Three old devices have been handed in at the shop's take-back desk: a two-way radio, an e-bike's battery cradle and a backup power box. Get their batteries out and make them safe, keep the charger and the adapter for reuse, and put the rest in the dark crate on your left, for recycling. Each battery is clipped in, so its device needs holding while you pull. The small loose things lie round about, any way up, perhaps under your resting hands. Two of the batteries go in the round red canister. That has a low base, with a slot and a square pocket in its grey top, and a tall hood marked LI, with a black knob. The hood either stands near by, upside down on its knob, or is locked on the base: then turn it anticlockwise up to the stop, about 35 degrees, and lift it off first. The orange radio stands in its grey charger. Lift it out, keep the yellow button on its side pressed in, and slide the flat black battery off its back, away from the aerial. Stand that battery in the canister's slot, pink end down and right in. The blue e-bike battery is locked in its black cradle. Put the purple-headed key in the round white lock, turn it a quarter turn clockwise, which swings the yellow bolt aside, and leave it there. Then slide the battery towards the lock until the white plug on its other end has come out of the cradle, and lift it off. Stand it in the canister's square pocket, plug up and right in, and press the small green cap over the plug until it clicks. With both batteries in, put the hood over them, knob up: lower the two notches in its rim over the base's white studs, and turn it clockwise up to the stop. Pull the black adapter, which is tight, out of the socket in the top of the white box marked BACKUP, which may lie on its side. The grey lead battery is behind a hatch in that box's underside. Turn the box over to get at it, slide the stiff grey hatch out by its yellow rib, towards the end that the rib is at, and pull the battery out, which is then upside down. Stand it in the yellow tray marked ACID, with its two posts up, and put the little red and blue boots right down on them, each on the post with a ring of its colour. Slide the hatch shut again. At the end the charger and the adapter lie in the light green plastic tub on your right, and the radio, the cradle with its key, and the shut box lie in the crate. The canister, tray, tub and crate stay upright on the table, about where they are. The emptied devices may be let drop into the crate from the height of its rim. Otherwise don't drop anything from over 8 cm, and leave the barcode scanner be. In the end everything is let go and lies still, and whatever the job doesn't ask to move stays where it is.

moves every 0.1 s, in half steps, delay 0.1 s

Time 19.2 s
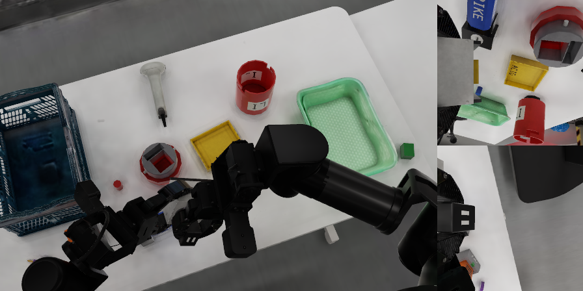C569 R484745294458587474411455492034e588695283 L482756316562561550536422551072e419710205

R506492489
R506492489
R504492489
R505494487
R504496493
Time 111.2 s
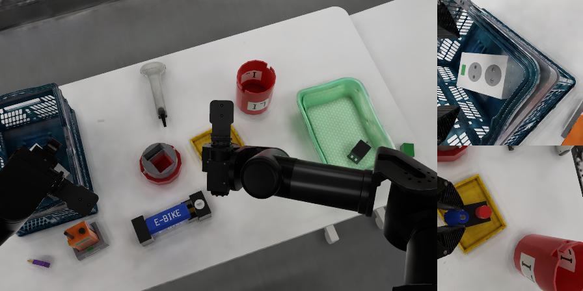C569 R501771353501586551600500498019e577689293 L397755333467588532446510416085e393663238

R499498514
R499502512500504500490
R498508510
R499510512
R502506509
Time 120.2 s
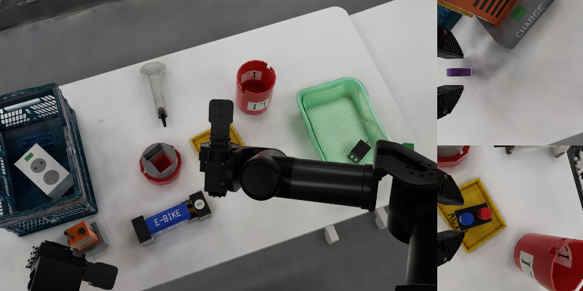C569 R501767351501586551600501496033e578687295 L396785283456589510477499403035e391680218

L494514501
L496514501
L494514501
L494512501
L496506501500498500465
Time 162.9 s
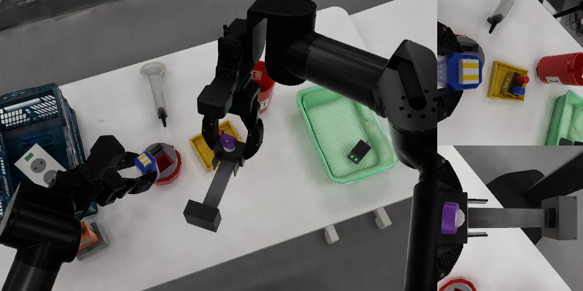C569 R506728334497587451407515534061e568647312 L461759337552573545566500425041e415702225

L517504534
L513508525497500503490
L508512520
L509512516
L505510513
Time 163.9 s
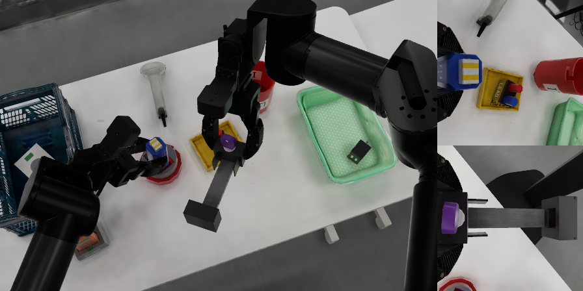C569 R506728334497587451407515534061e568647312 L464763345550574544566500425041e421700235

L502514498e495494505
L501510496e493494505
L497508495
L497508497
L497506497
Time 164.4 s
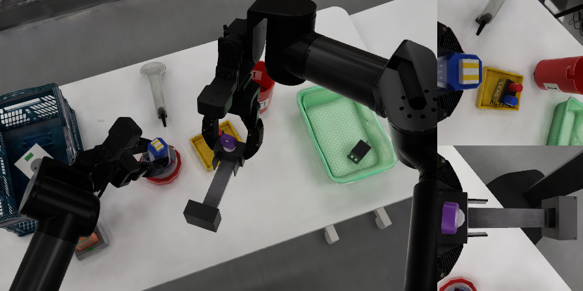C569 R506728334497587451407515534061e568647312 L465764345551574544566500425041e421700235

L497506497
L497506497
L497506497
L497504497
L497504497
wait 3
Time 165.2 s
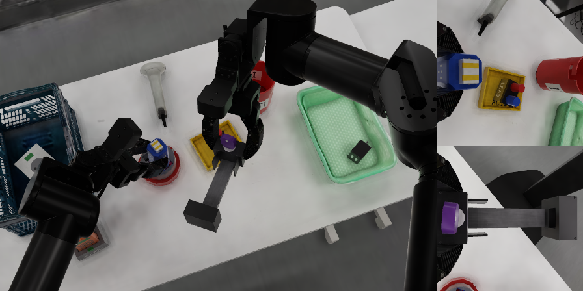C569 R506728334497587451407515534061e568647312 L464765344550574544566500425041e421700235

L500516500
L500530500
L500524498
L504518501
L505516503
L506518501
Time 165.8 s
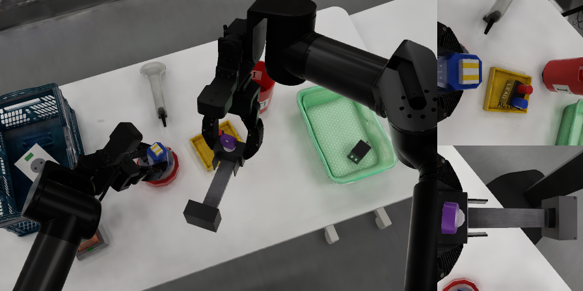C569 R506728334497587451407515534061e568647312 L464771344550575544566500425041e422700235

L506512501
L504514499
L503518497e497496505
L503520495e497494505
L502520492
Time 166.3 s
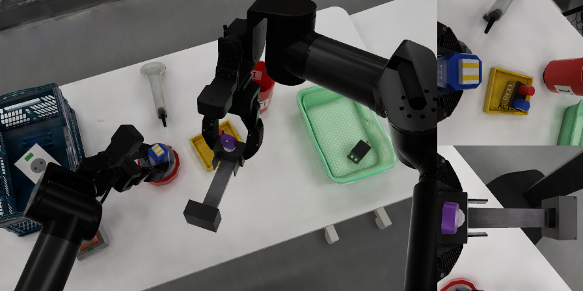C569 R506728334497587451407515534061e568647312 L464773345550574545566500425041e422700235

L501516494
L503512495
L503506497
L503504497
L505504497
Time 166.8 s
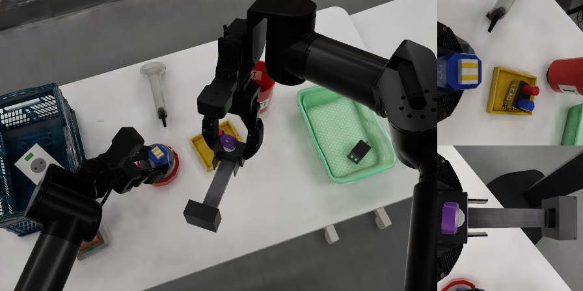C569 R506728334497587451407515534061e568647312 L464775344550574545566500425041e422700236

L505504497
L503502497
L503502497
L503502497
L503502497
L502502498
L502502498
L502502498
L502502498
L502502498498500500518
L503502497498500500518
L502502498500500500516
L501492504502500500508
L499492504
L497496503
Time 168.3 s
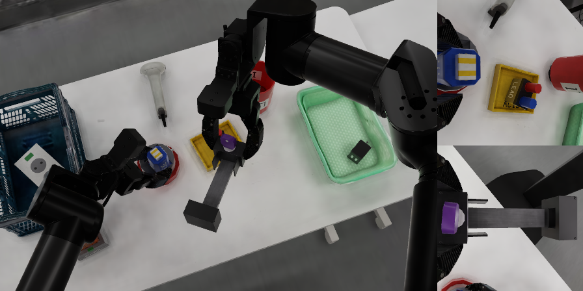C569 R506728334497587451407515534061e568647312 L465776343550575544566500425057e422700235

L497498503
L497498503
L484474490
L471452475
L473452474
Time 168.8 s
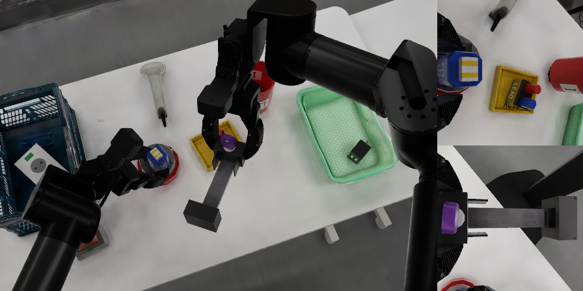C569 R506728334497587451407515534061e568647312 L460771341549575544567500426057e419700233

L492450470503498497526
L498444461503494495526
L498446463503492495520
L502444462504492493508
L505442458506490493500
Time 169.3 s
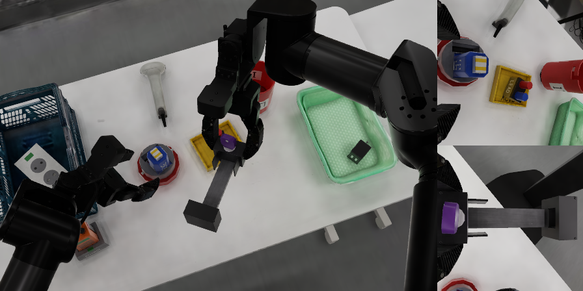C569 R506728334497587451407515534061e568647312 L458758333549572549571499429083e411701222

Re496486501 L504446462505490495500
Re494486501 L506444460506492493500
L503440458506490493500
L501444459503490495500
L505444460506490493500
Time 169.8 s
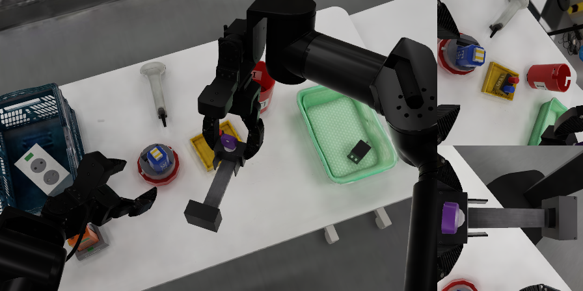C569 R506728334497587451407515534061e567646312 L459744323548568556577499436083e409703210

L503440460506490493500
L503446458503490495500
L500442461505490495500
L503440458506490493500
L502444462506490493500
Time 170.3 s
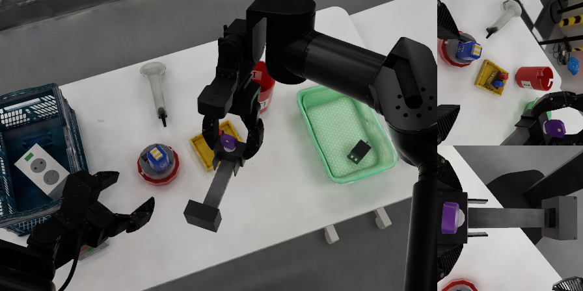C569 R506728334497587451407515534061e566645312 L459730313545563563582497444083e411706201

R476492509508504500490 L502444462506490493500
R451484520516508499490e479464502 L501442459505488495500
R444478521518506500490e475462501 L500444461505490495500
R448478522521506498490 L503466478503496497500
R450480524521508496490 L499490494
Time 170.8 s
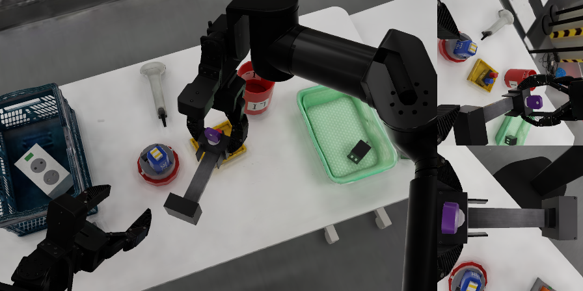C569 R496725338494593463410511541061e563640312 L459717305543558569587495450083e416709195

R449480518517504498490 Le485492495
R471488510508502500490 Le481490494
R479492510508504500490 L494500501
R477490513511506498490
R474488509509502498490
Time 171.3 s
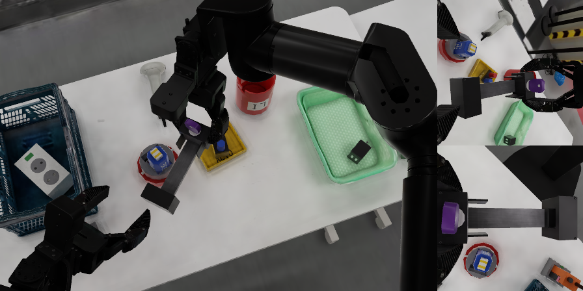C569 R487722342494596474412507546061e558635312 L459717305543558569586495450083e415708195

R480492506506502499490
R486494509506502499490 Le479486493
R486494507506502499490 Le475484493
R485494505506502501490 L493500503
R486494507 L502498500
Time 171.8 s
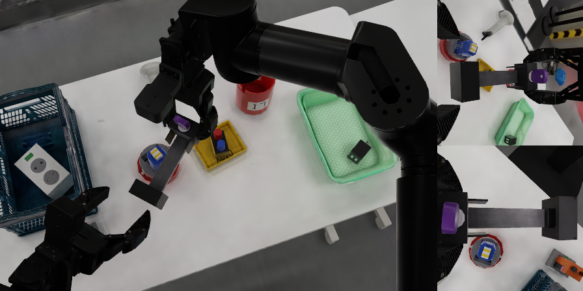C569 R483720343494598479413505548061e555633311 L459718305543559569587495450083e412706194

R487494505504500499490 L504498501
R491496504 Le477484495
R498498502 Le477484493
L496502501
hold
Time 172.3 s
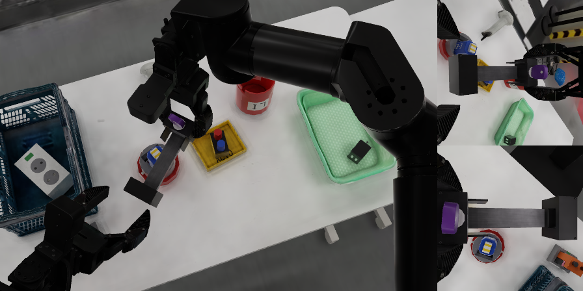C569 R481720344494598480412505548061e554633311 L459717305543558569587496450083e410705194

hold
hold
hold
hold
hold
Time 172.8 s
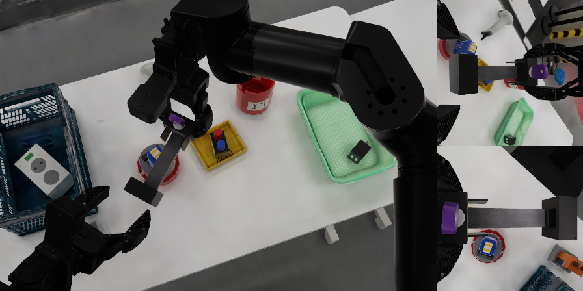C569 R481720344495598480412505548061e554633311 L459717305543558569586495450083e410705194

hold
L510516508500498500500
L517528518500496500500
L523532515500496498500
L516524512
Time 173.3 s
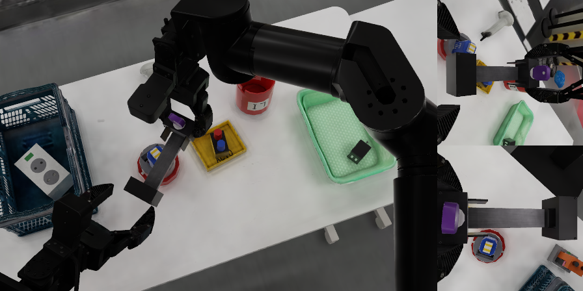C569 R481720344495598480413505548061e554633311 L461721308541558571588496452083e411705195

L512518509e491494504
L508514512e486492509
L506512511
L508510510
L506508511
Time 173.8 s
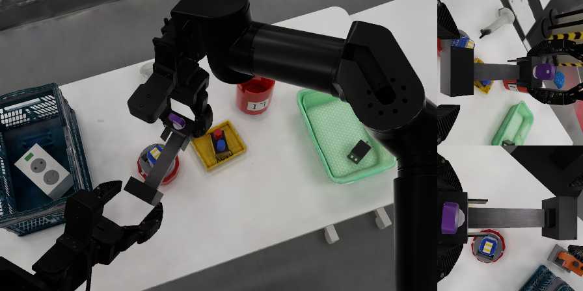C569 R481720344495598480413505548061e554633311 L464725310541558570588495452083e410705196

L506508511
L506508510
L505504505500500500460
L502502502500500500460e493494505
L500500502500500500460e491494502
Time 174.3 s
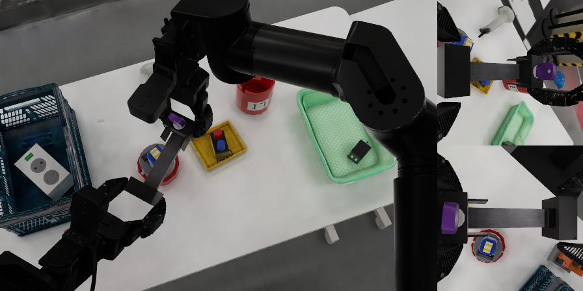C569 R481720344495598480413505548061e554633311 L465726312541558570588495452061e411706197

L500500500500500500460
L500500500500500500460
L500500500500500500460
hold
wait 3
R498500500500500500524
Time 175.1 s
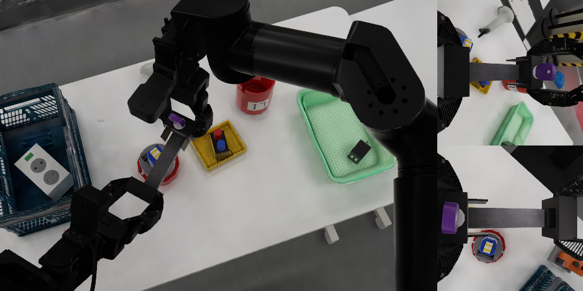C569 R481719344495598481413505548061e554633311 L465726312542558570588495452061e410705197

R498500500500500500524
R500500500500500500521
R502502500500500500510
hold
hold
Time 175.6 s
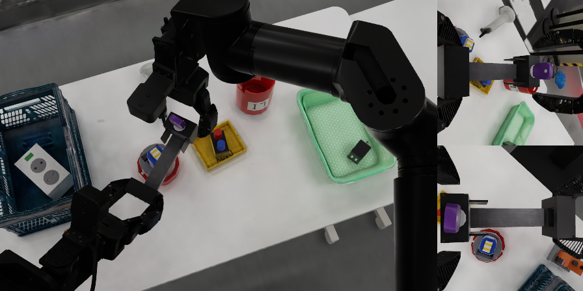C569 R481719344494598481412504548084e554632311 L465726312541558570588495452061e410705197

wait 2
R503476505
R504448511
R502428517
R501426516
R530456513504508499472 L469492500498494502490
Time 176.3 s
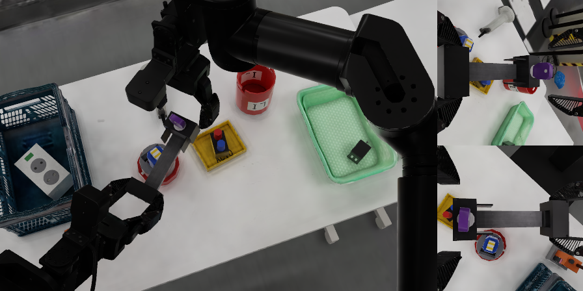C569 R482708346495598480412505548084e557629311 L465726312542558570588495452061e409704197

R558484508505516497472 L441484500495490503490
R577500504504518493477 L422480502495488503490e475482503
R547500502503508495491e541498499 L451486502496492501490e475480501
R545498501503508497500e542502497 L446490503495490503490
R558500498501514496500 L439488499493490503490
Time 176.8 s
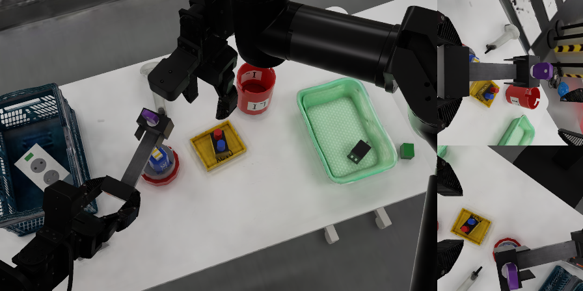C569 R496706348496599484419506558056e567624309 L453723311536561570591494459061e405701197

R572500505504518493500 L420482503495486503490
R544500503503510495500 L448486503498492502490e471474500
R545504501503508497500 L448492503495490503490e465468501
R561510503503514495500 L436494503491488502490
R576512506503518495500 L419492505491484504490
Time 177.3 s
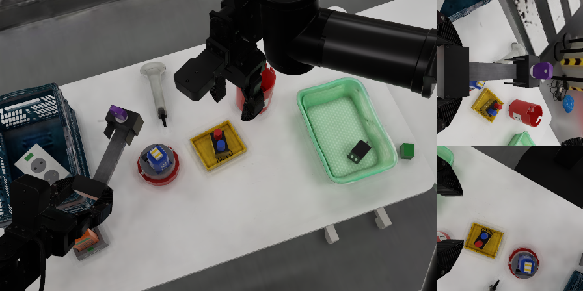C569 R511707349499599487427508568056e578623307 L437719312528566570594494468061e400696198

R545506501503510497500 L446492505495490503490
R545512501503510497500 L452498506496490501490e470466498
R554520504503512495500e541516490 L439506507491486502490e463458500
R572526505504516493500e548520486 L415510512489480506490
R540518496501510496500 L454506506492488500490
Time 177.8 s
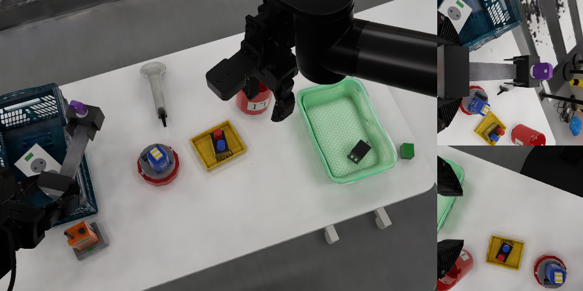C569 R526711351502600490436509576056e588624304 L421719314517570569598496480061e395690200

R539520498501508496500 L457512509492488500490e480474506
R553526503503512497500 L444520514491482502490e477466511
R569534505503516495500 L422526518489476506490
R543522501503510497500 L459518510491488502490
R541522501503510497500 L470526516491488502490e491484521
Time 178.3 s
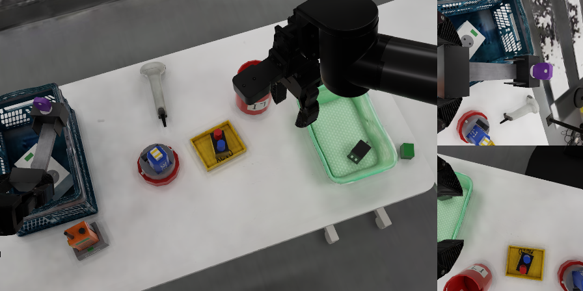C569 R537717351504600492444509582056e595627301 L408722317506575566600497494061e392686204

R553526503503512495500 L465542521489482504490e494486529
R567534502503514495500 L454554525485478505490
R541522501503510497500e523518489 L476534515490488500490
R543522501501510496500 L488538518492490500490
R551528501501512496500 L486556526491484502490e513506534
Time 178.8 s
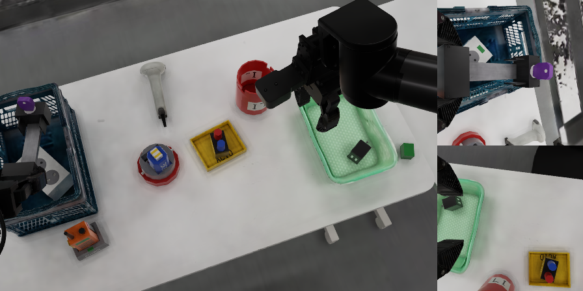C569 R549723352507600495452508587056e601630298 L400731323495580560600500508061e393686212

R567536502503516495500 L489570530489480504490e519510543
R543524499501510496500 L493546515491488502490
R541524499501510496500 L498542508494496501490
R554530504503512495500 L494548507
R571538501501516494500 L501560504496496499490
